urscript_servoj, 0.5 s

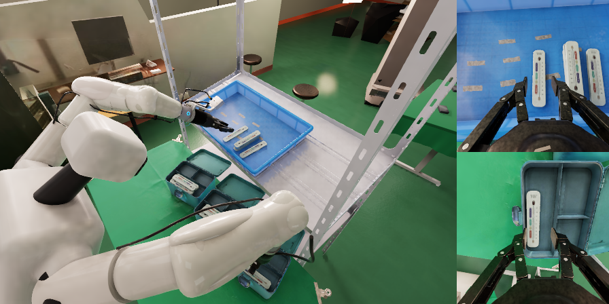R joints 150 -56 -153 40 -31 -83 -28, 423 -370 188, 1 10 -99, 97 26 3, 43. L joints -148 74 104 -76 109 62 -153, 709 125 350, 77 -6 -64, -7 -100 1, 44. Camera 178 -517 1047, 44 54 -72, 77 -64 0
servoj([2.6175, -0.9840, -2.6769, 0.6998, -0.5396, -1.4410, -0.4828]) # right
rq_move(144) # right
servoj([-2.5766, 1.2877, 1.8118, -1.3211, 1.8948, 1.0745, -2.6691]) # left
rq_move(142) # left

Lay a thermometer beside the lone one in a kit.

servoj([2.6179, -0.9845, -2.6788, 0.6994, -0.5378, -1.4405, -0.4837]) # right
rq_move(143) # right
servoj([-2.5351, 1.2855, 1.8332, -1.3625, 1.9722, 1.0489, -2.7373]) # left
